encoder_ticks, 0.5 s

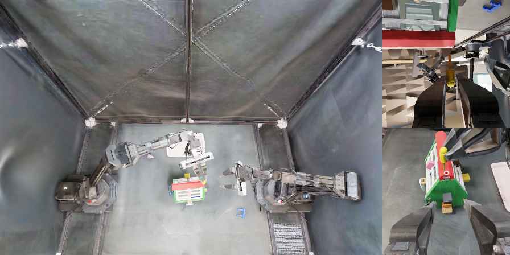R joints -14 -42 64 64 16 -71, 26 -160 194, -3 88 -48, 100 3 -2, 37. L joints 24 35 -27 -59 86 -82, 26 -74 216, -80 -31 -52, 36 -93 1, 11. Camera -208 8 1243, 44 -2 -90, 0 -100 3
1886,1569,2774,2781,2235,1243,37,2322,2448,1741,1382,3032,1115,11

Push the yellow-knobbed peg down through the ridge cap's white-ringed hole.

1886,1569,2774,2781,2235,1243,38,2329,2458,1755,1372,3028,1131,0
